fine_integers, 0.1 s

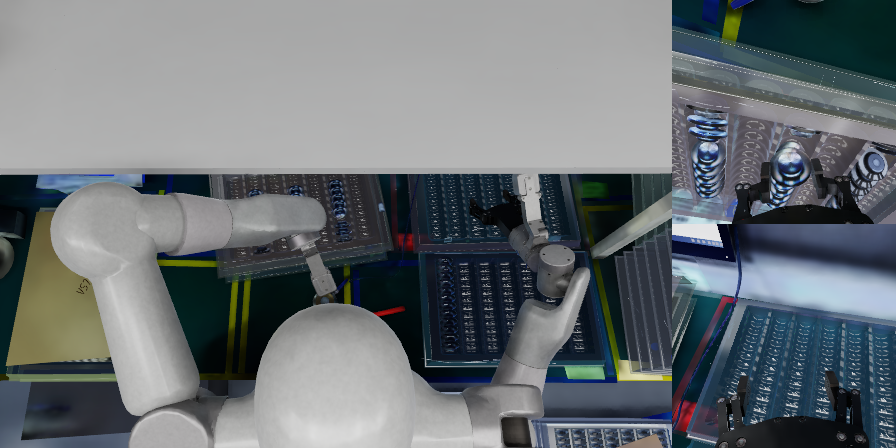R 459 -335 170, 79 21 -58, 26 -97 0, 71. L 414 84 110, 27 1 -96, -40 91 -10, 39. Camera 36 4 1222, 33 0 -94, -1 -100 -1
45886,-33450,16961,-26670,-3486,-13827,7060,41370,8353,10974,-6018,28105,-679,3854

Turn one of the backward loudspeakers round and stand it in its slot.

45886,-33450,16961,-26670,-3486,-13827,7060,41452,9154,11154,-1929,28562,319,2420
